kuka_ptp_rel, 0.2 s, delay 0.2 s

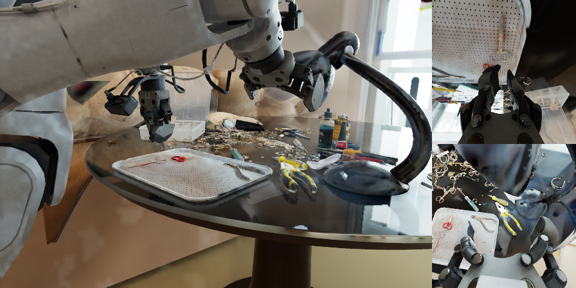R joints -109 -79 124 -133 -51 -30 63, 350 -339 161, 77 23 -59, 28 -96 -2, 121. L joints -16 -99 35 -101 48 -42 -37, 237 -52 59, 7 0 -100, -22 98 -1, 12. Camera -97 -686 198, 62 76 -21, 78 -63 1

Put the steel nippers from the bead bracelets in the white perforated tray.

L: PTP_REL {A1 -0.34, A2 2.93, A3 0.90, A4 0.94, A5 0.14, A6 0.83, A7 0.32}
L: GRIP(10.5)
